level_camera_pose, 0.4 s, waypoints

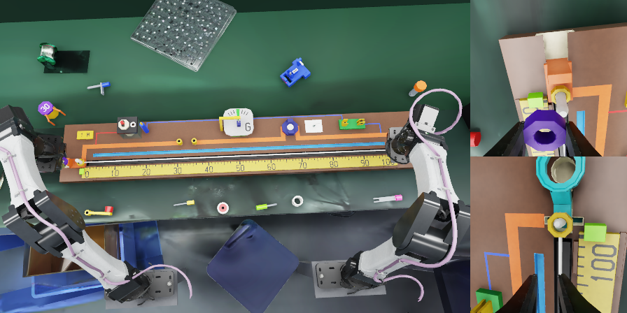R 487 995 314, 19 95 27, 3 27 -96, 14. L -515 967 259, 0 100 2, 6 -2 100, 25. Camera 1084, 0 96 27, 100 0 0
R622749329519595527503527404014 L371742315500600502506498600025

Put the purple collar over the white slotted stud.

R622749329519595527503526404014 L376745318500600501496499600000
